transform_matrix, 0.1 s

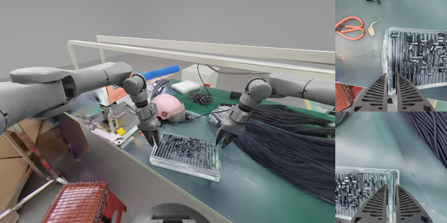R 390 -250 84, 6 21 -98, -27 -94 -22, 22. L 391 91 84, -5 -20 -98, -27 -94 20, 23. Base. Camera -117 23 617, 84 0 -54, 0 -100 0
right matrix: 0.961 -0.271 0.060 0.390 -0.278 -0.937 0.211 -0.250 -0.001 -0.220 -0.976 0.084; gripper: 0.022
left matrix: 0.961 -0.273 -0.048 0.391 -0.277 -0.941 -0.195 0.091 0.008 0.201 -0.980 0.084; gripper: 0.023
base: 0.000 0.000 0.000

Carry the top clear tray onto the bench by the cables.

right matrix: 0.960 -0.276 0.046 0.382 -0.280 -0.937 0.211 -0.252 -0.015 -0.215 -0.976 0.072
left matrix: 0.964 -0.261 -0.057 0.385 -0.267 -0.943 -0.198 0.093 -0.002 0.205 -0.979 0.075; gripper: 0.022
